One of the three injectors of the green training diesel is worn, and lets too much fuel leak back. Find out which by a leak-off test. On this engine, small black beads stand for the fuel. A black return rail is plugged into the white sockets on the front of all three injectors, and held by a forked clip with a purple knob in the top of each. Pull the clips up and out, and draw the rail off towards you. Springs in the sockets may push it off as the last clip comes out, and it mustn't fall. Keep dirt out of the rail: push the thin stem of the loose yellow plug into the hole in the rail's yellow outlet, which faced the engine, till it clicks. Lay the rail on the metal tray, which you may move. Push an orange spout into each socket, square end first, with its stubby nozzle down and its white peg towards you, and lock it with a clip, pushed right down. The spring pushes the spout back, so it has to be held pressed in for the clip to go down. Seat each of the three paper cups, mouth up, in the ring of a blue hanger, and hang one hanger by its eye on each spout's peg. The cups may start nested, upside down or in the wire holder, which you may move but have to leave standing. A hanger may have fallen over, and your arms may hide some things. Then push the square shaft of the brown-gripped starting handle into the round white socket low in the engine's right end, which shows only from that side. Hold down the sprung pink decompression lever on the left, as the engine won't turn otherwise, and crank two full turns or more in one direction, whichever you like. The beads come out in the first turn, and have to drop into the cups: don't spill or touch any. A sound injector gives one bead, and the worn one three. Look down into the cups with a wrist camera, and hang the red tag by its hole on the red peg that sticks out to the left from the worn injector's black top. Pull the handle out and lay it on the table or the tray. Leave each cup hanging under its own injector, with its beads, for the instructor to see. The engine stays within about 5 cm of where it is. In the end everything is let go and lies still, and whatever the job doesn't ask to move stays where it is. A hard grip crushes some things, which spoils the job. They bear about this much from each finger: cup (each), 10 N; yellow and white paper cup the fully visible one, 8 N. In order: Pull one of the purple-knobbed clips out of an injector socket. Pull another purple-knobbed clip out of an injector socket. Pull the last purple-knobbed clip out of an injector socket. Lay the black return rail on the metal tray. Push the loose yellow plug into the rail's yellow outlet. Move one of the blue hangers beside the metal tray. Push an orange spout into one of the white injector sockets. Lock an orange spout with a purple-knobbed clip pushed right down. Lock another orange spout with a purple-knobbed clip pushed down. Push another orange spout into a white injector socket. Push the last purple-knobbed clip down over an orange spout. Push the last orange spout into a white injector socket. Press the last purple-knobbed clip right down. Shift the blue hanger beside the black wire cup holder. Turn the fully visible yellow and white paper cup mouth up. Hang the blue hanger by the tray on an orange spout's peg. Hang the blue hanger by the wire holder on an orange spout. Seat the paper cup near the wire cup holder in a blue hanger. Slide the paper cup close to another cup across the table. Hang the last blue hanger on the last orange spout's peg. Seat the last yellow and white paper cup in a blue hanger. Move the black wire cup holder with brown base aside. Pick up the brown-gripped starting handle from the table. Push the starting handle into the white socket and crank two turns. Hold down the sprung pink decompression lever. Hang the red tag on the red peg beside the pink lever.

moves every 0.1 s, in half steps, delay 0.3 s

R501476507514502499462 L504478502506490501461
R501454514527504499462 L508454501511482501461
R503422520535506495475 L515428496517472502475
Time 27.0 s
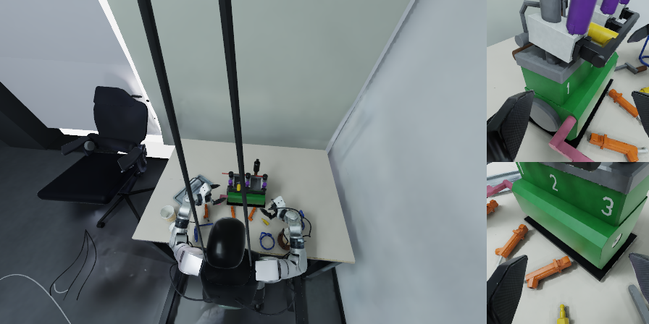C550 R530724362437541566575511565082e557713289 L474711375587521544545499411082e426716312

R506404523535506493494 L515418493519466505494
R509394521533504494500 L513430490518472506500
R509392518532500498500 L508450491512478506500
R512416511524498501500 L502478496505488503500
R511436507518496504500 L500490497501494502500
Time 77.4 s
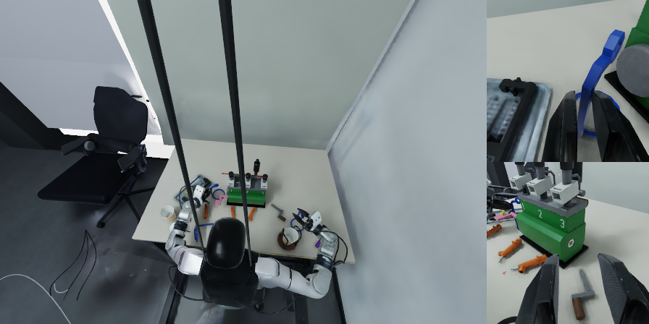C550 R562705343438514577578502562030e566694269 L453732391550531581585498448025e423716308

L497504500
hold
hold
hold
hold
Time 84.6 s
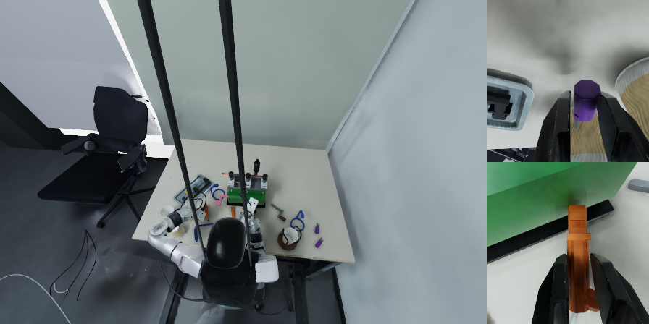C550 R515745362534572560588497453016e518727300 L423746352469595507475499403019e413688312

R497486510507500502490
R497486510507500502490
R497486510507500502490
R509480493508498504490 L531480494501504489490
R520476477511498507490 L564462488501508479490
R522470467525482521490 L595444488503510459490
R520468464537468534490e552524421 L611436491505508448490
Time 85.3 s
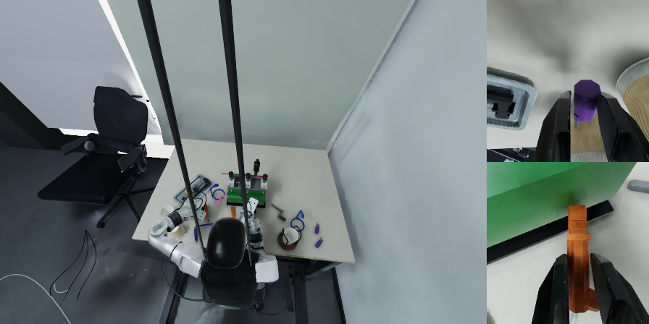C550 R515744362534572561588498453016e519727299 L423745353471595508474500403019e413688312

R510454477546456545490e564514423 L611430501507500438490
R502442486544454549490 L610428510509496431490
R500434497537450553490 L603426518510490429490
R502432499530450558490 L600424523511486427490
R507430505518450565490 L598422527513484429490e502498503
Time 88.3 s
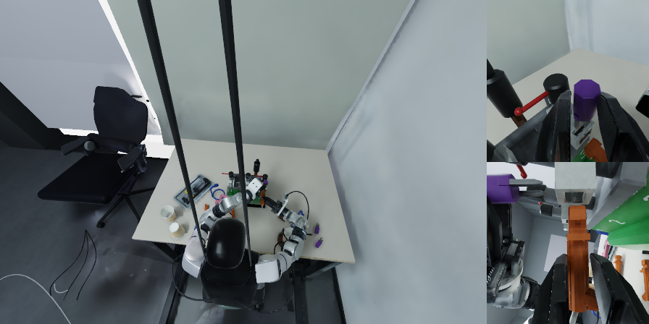C550 R524710364420488559501598521016e553711301 L528688376572516567565516426019e459702331

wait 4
R503498500 L498504501498498501490
R507498502499498498490 L497506505
R510496503 L493508508497494502490
R508498501 L493510508497494502490
R504500499 L493508508497494502490
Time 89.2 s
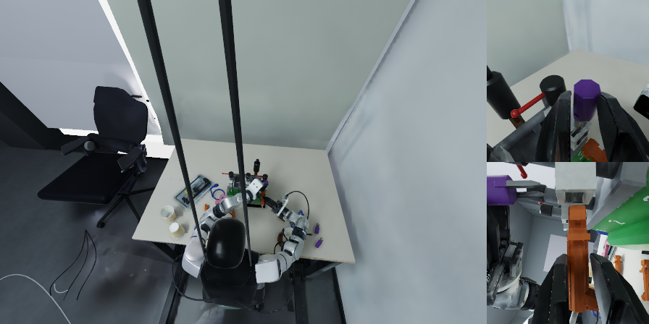C550 R525709364420488559501598521016e553711301 L529688376573515567565517426019e459702331

L497502505
L498502504
hold
hold
hold
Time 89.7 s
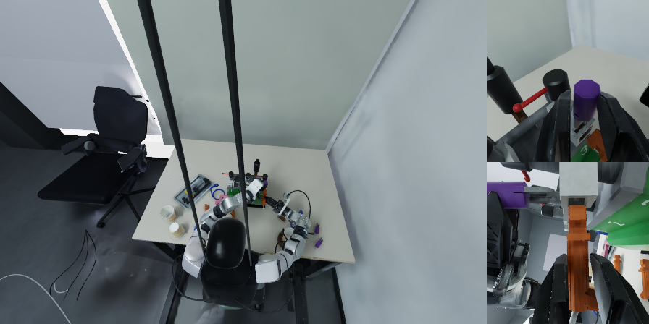C550 R526709364419489558502598521016e554709302 L528689377570518569567517427019e459702331

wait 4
L500500497
R500500500 L502500496
R502500506 L502500496
R502498512
R502500512
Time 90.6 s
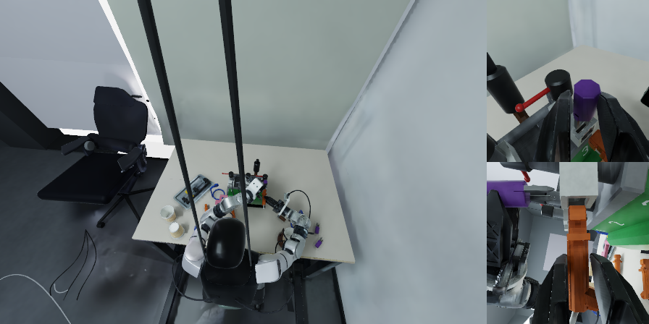C550 R526709364419489558502598521016e554709302 L528689377570518569567517428019e459702331

R500502513e506482511
R500502516e504478512
R500498516
R501498517
R500498516
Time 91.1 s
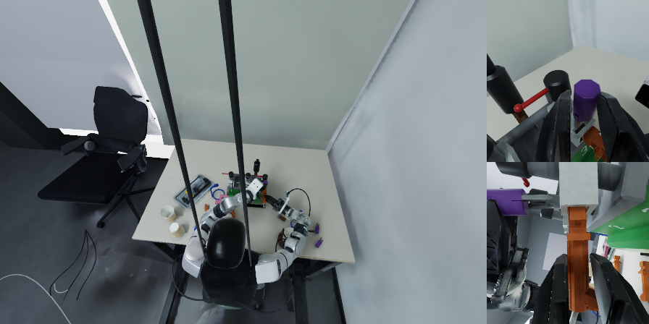C550 R526708366419490557502598520016e554706304 L528689377570517569567517428019e460702331

R501498514
R502500509
R501500504
hold
hold
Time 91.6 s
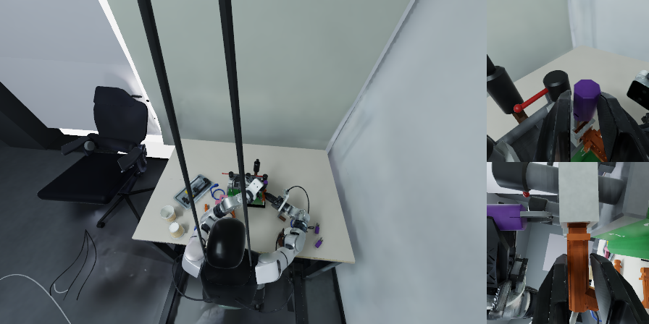C550 R526708369419489558502598520016e554704307 L528689376570517569567517428019e460702331

hold
R499500506500498497490 L498502501
R500500510 L500506503
R500500510 L500510503
R502500509 L501514504
R502500509 L499512506
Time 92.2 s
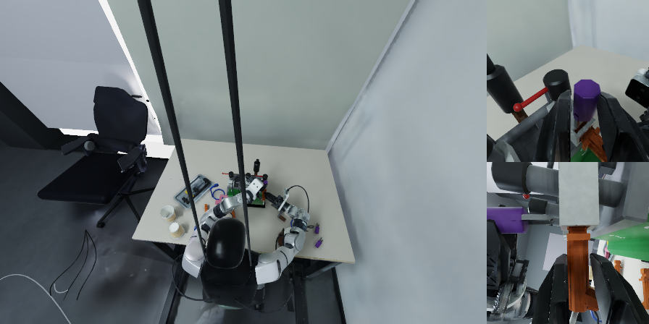C550 R526708370419490557502598520016e554702308 L528689376570518569567517428019e459702330

R501500507 L498512507
R501500504 L496516508
R501500504 L496518508
R501500504 L498520507
R501500504 L499520506
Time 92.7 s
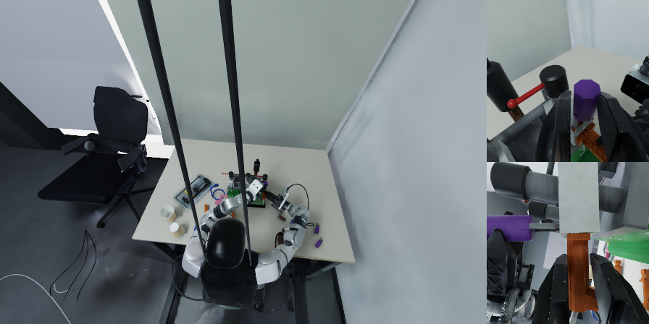C550 R526707371418490556502598520016e553700310 L528691377570517569567516428019e459703330

R501500504 L499518506
R501500504 L501518504
R501500504 L501518504
R501500504 L501516504
R501500504 L500512503
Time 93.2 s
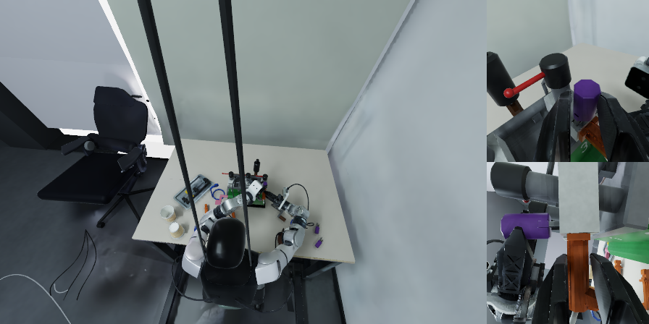C550 R526707371418490556502598520016e553700310 L528694378570517569567516428019e458705329

R501500504 L500506503
R501500504 L500506503
R501500504 L498506501
L498506501
L498506501
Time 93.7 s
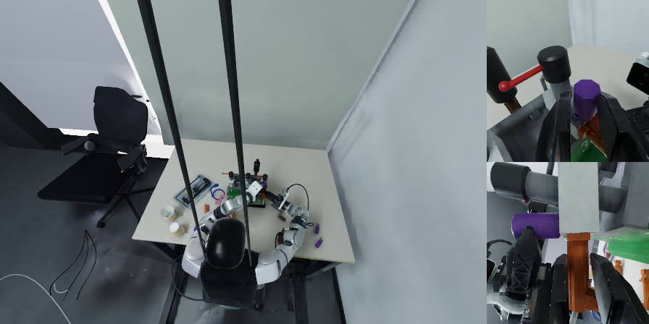C550 R526708371418490556501598520016e553700310 L528696378570517569567516428019e458706329

L498506501
L498506501
L498506501
L498504501
L498504501
L498504501
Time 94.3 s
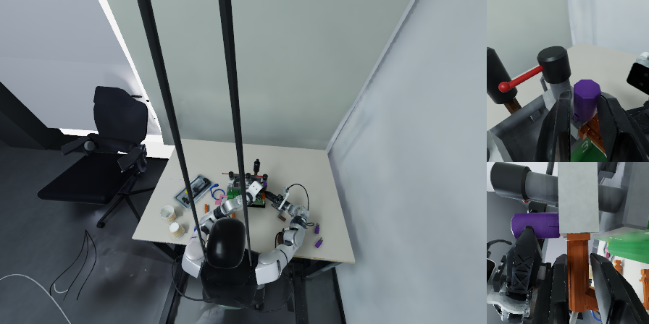C550 R526708371418490556501598520017e553700310 L528696378570516569567516428019e458706329

L498504501
L498504501
L498504501
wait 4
R500500500 L500502500502500499515
R500502497 L500500500502500496515
R501500494 L500498500505500496512
R499500493 L505470496511502488500
R501500494 L503476495510502490500
R501500494 L505480493507502492500
R501500494 L506480495505502493500
R501500494 L506480495506502495500
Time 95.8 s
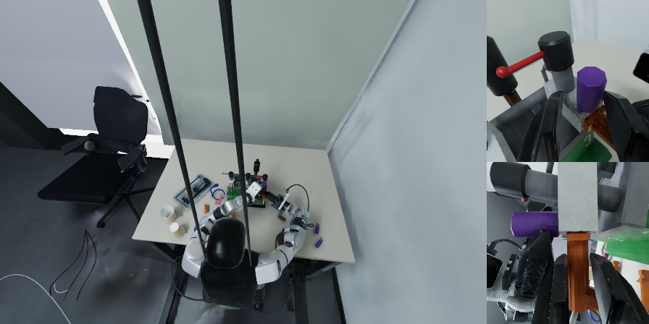C550 R526708370419491557503598521017e553701309 L527699379570517570568517428032e457707328

R499500496 L505482496505502496500
R499500496 L503488498
R499500496 L503494498
R501500494
R499500496
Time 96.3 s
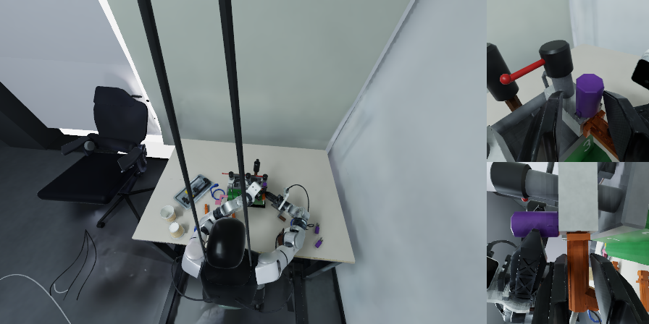C550 R526708370419491557504598521017e553702309 L528697378570514570568517428032e457707328

R500500497500498503514 L484496487
R502500499500498503514 L470494472
R501502502498498501512 L454494455
R500502503 L448496447
R518504491495500494500 L426522459488486497500
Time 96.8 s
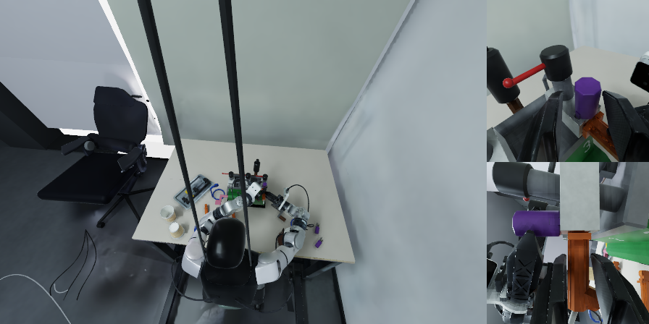C550 R526708370419490557503598521023e554701309 L527696377570513570568518429032e456708328

R535508477493500488500 L408550471476472496500
R545506464497498477500 L394566482469464499505
R540506458504494469500 L388566484470462501505
R527492453527486460500 L388568484472462504500
R515484455548480454500 L387572483471462505500
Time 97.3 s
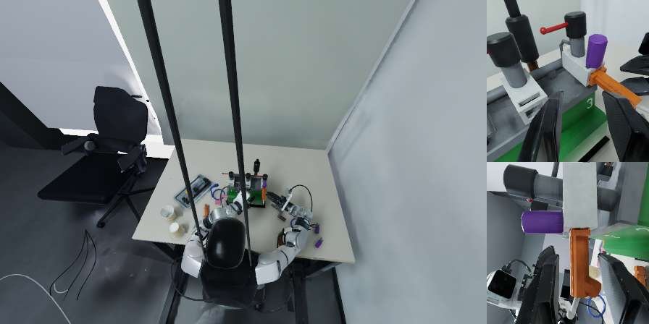C550 R531707368418494558507598520030e556699308 L511701369563518576575510435033e448716322

R511482453559478446500 L388572481472462507500
R513480452562480443500 L390574480472460507500
R516482446560484440500 L391576479474460505500
R519482444558488438500 L393576478474460505500
R524486443552494441500 L395578476474458505500
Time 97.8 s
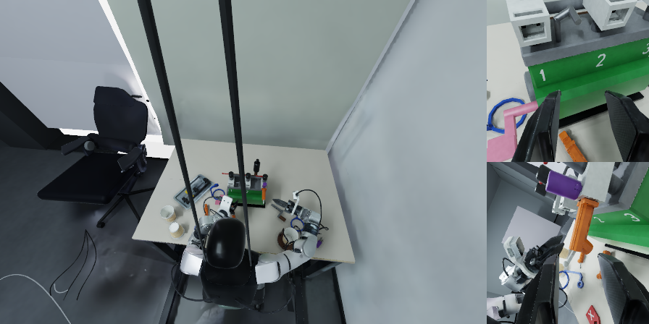C550 R538706356413510549536580548030e563695296 L483717366534539586593500464037e441726309

R526484446549496443500 L399580478474456503500
R530484448542500446500e504460412 L400584480474456503500e474506439
R535484447538504445500e499470414 L397586482472452504500e478502446
R545492441532506441500 L418574486476462501500
R556496435529508436500 L440560489480470501500
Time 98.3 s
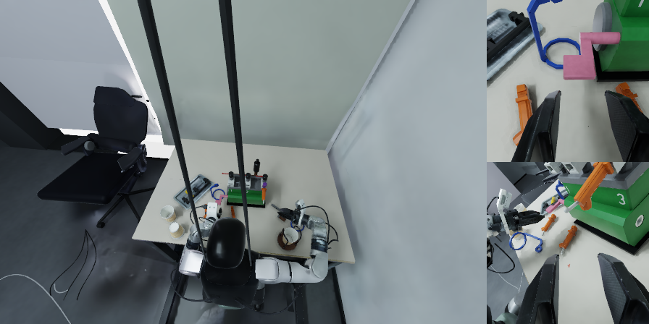C550 R544708343419530549558546568030e567691279 L462733362507554584600498493037e437730296

R573514427514508430500 L467538490488484502500
R579526422501508428500 L485524491493494501500
R590538424490502429500 L498516491
R594544423481496431500 L501514492
R596548431472484433511 L500514490494500502500
